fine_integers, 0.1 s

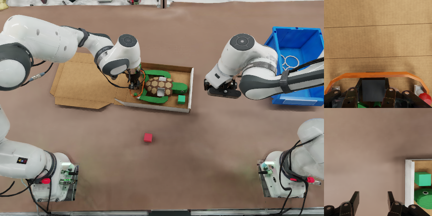R 315 -224 153, -3 0 -100, 12 99 0, 50. L 424 158 26, 0 -1 -100, 99 -13 0, 35. Camera -96 21 1036, 36 0 -93, -1 -100 0
31471,-22414,15290,-1904,-31086,-30,4959,42411,15781,2595,23622,20677,-88,3493

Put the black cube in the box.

31481,-22434,15283,-1895,-31087,-25,4928,42436,15761,2594,23597,20679,-66,515
